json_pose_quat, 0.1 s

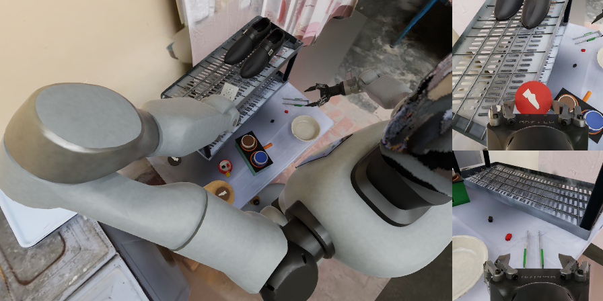R 359 -488 50, 55 60 -58, 74 -68 0, 86. L 408 6 346, 33 -36 -87, -86 -49 -12, 67. Camera 88 256 1091, 27 -21 -94, -62 -79 0
{"right": {"position": [0.359, -0.488, 0.050], "rotation": [0.186, -0.813, -0.357, -0.421], "gripper": 0.086}, "left": {"position": [0.408, 0.006, 0.346], "rotation": [0.070, 0.830, -0.498, 0.241], "gripper": 0.067}}

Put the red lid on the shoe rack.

{"left": {"position": [0.421, 0.002, 0.344], "rotation": [0.070, 0.830, -0.498, 0.242], "gripper": 0.056}}
